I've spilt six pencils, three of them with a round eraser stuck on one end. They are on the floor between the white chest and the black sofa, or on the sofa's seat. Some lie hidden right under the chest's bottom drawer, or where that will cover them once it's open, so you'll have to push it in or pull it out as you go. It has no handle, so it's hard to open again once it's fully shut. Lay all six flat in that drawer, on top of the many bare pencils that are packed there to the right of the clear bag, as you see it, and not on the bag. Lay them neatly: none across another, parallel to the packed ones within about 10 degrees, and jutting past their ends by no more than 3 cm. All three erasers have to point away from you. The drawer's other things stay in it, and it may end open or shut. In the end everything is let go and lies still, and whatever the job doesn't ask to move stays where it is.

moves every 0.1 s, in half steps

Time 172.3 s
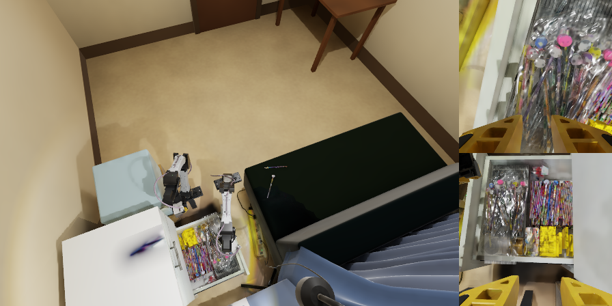C562 R437848331522582447408501462030 L506907298505599484424493435021

L557454557503484499505
L568452568504482500500
L555456552501486498500
L554458554501486498500
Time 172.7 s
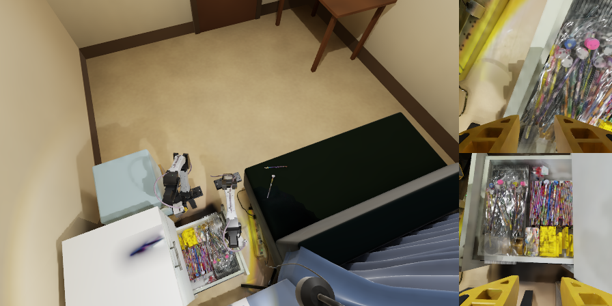C562 R437848331522582447408501462030 L515903305506599487429495429024

L554460564503486499500
L563458574503484499500
L552460559501486498500
L547460560499488497506
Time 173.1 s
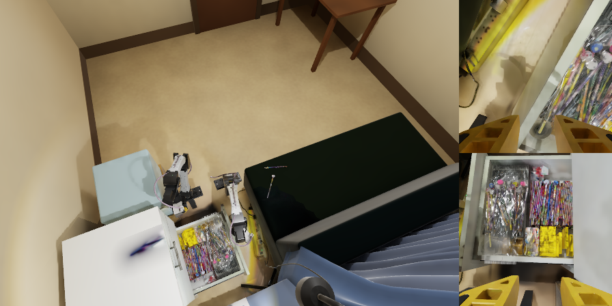C562 R437848331522582447408501462030 L523900313507599491436497423026

L546464568501488498506
L556464580503486499500
L546464563501490498500
L543464565499492497500
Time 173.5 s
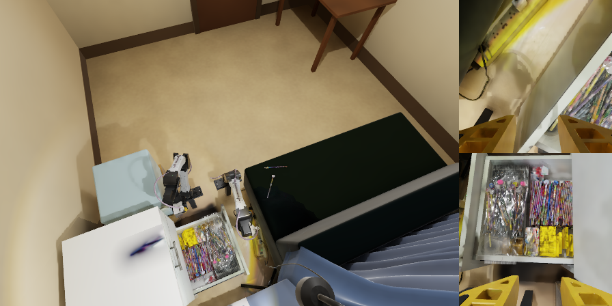C562 R437848331522582447408501462030 L531897322508599493443499418030

L543468571501492498500
L553468583501488498500
L541470566501492498500
L537470569501492498505
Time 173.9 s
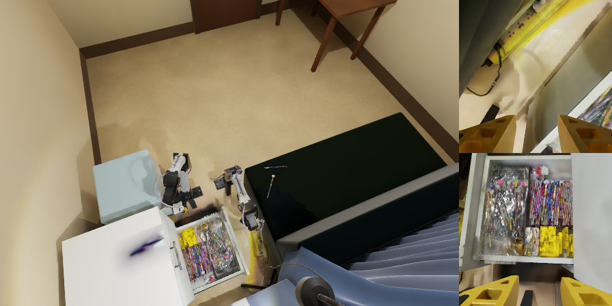C562 R437848331522582447408501462030 L539894331509599494449500414031

L538472573501492498505
L545470587501490498500
L533472569499494497500
L531474568499494497500
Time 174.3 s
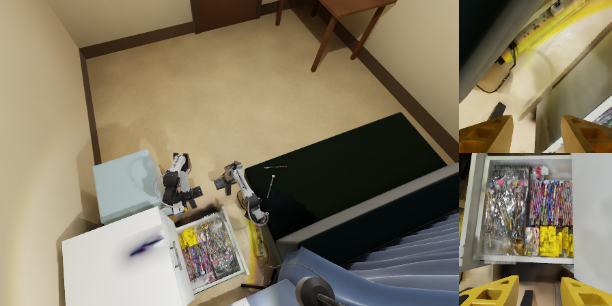C562 R437848331522582447408501462030 L546892340510599495455500411034

L533478575501494498500
L540476589501490498500
L528476571
L524476570501496498506
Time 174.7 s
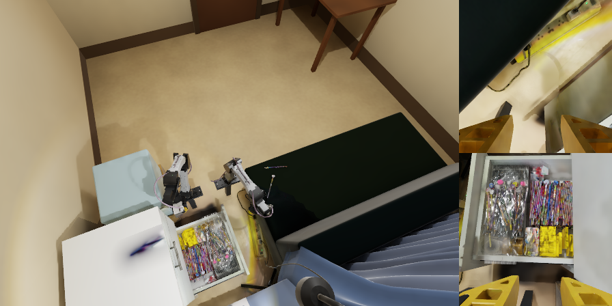C562 R437848331522582447408501462030 L553889350511599496461501408035

L526480575501494498506
L534480589501490498500
L521480571
L520480570499496497500
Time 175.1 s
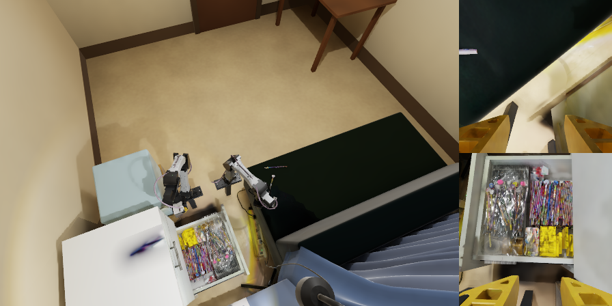C562 R437848331522582447408501462030 L559887359512599497468501405039

L522482575501496498500
L527482588501492498500
L516484569
L511486569498498499500
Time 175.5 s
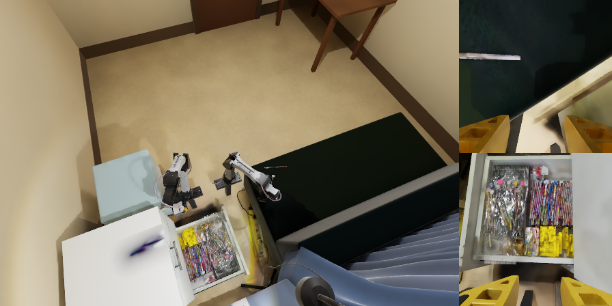C562 R437848331522582447408501462030 L566886370514599498474501403039

L515486575498496499500
L522484586499492497500
L509486564
L508486561496498499500
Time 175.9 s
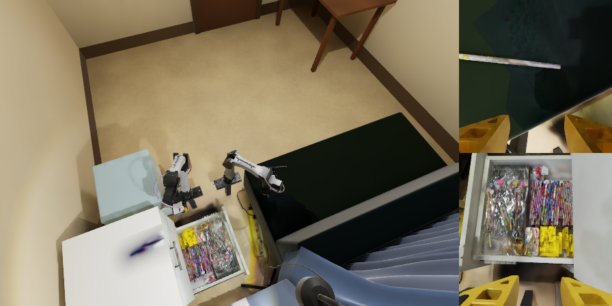C562 R437848331522582447408501462030 L572884382515599499481502402039

L511486569496498499500
L517486582497494497500
L507486559
L508484557496498494500
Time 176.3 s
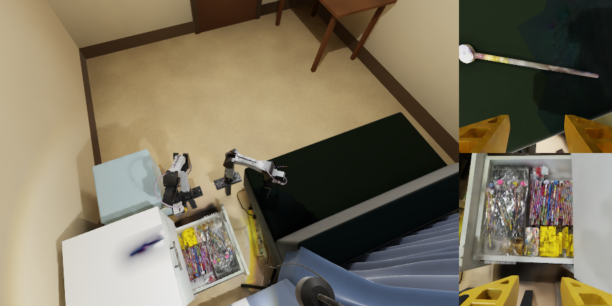C562 R437848331522582447408501462030 L576884394515599501487503401039

L514482563495496491500
L521480577495494491500
L515482555495498491500
L515480553496500490500
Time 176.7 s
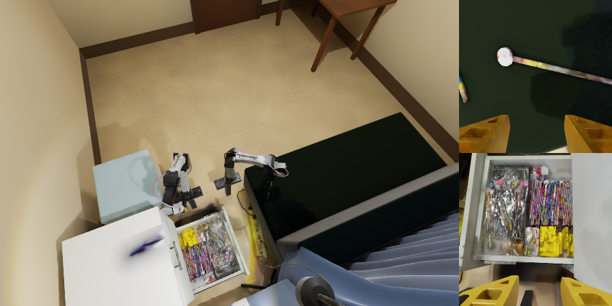C562 R437848331522582447408501462030 L579884405517599502494503400039

L522480558494498489500
L526480575496494488500
L522480554496498490500
L524488553496498490500
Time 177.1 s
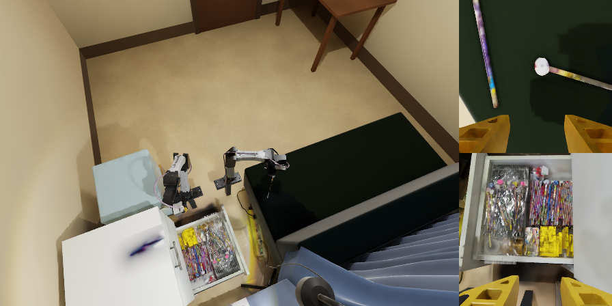C562 R437848331522582447408501462030 L582883416520598503500503400039

L528492560496496490500
L528494569496494490500
L522492554497498492500
L518500537495502491500
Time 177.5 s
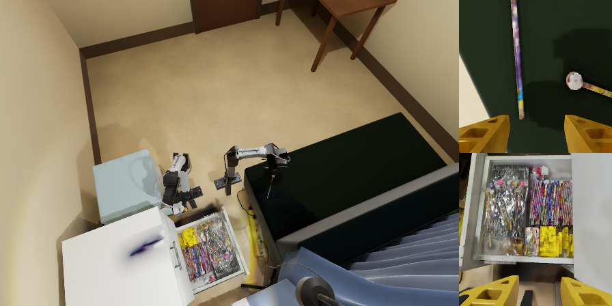C562 R437848331522582447408501462030 L586884427523597503506502400039

L517506528496502490500
L511512526497502492500
L501520520496502499500
L494526515495502502500
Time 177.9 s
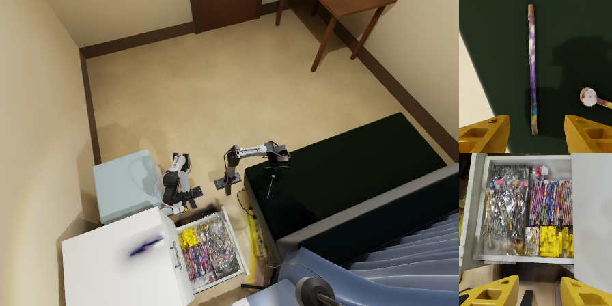C562 R437848331522582447408501462030 L590885432528596504507502400039

L495524513
L494520510496500500500
L496520511
L494520510
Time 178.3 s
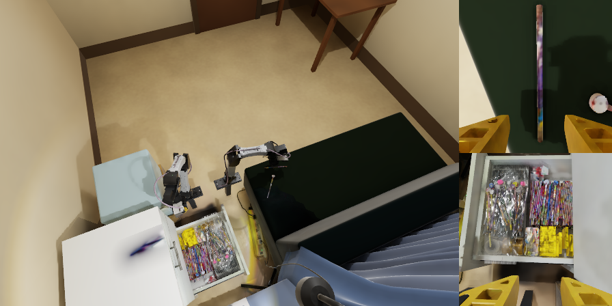C562 R437848331522582447408501462030 L590887434528596505509502400039

L494518510
L492516503495502502500
L492512499495502502500
L490508498496502500500
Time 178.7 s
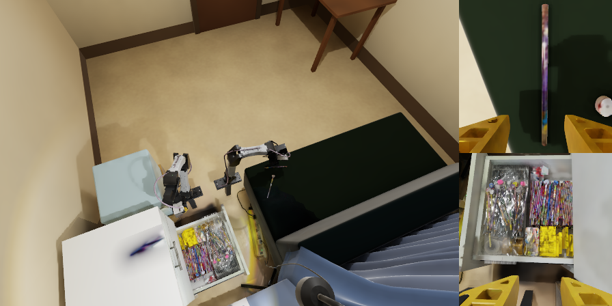C562 R437848331522582447408501462030 L591888435528596505509502400039

L492508499496502500500
L492508499496502500500
L492506499496502500500
L493504497
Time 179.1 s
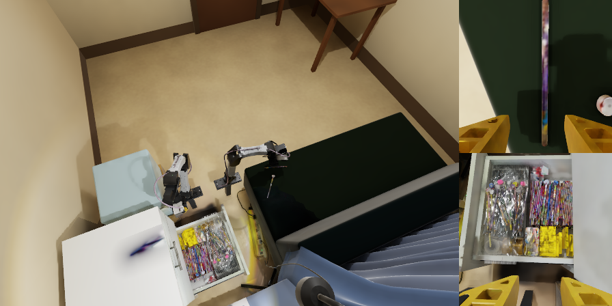C562 R437848331522582447408501462030 L590889436527596503509501400039

L495500496
L499496497
L500494500
L499492502
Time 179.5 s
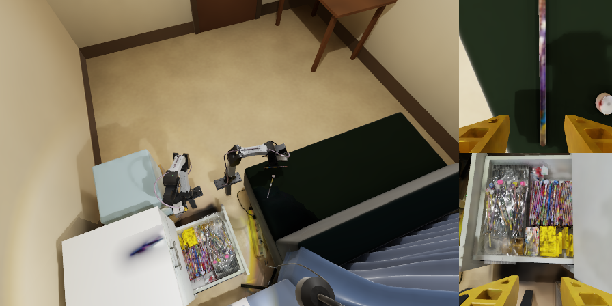C562 R437848331522582447408501462030 L590890435527596502508500400039

L499492502
L500494500
L500494500
L500494500
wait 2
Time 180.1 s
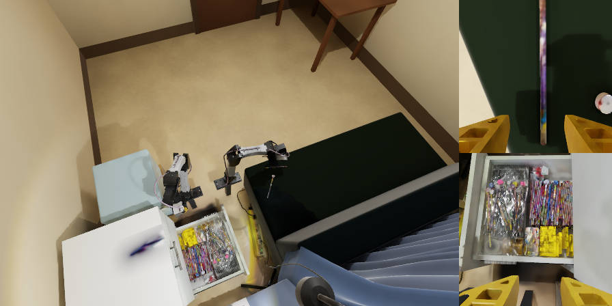C562 R437848331522582447408501462030 L590889435528596502508500400039

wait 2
L510516497
L520534493
L520552488
L516566487497500507500
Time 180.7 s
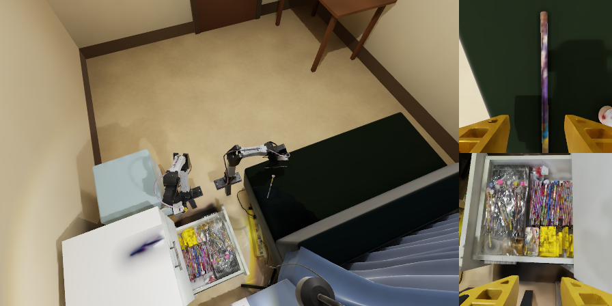C562 R437848331522582447408501462030 L593892436532595503508501400039

L510558487496500509500
L504560489496498511500
L504556491496498509500
L504556489496498509500
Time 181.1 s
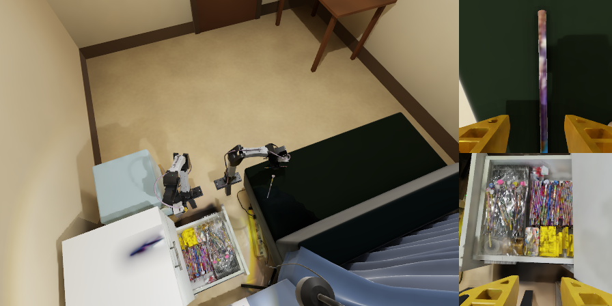C562 R437848331522582447408501462030 L594897435532595503508501400039

L500554489498498510500
L498548488498498510500
L497544490498498510500
L498544493498498510500
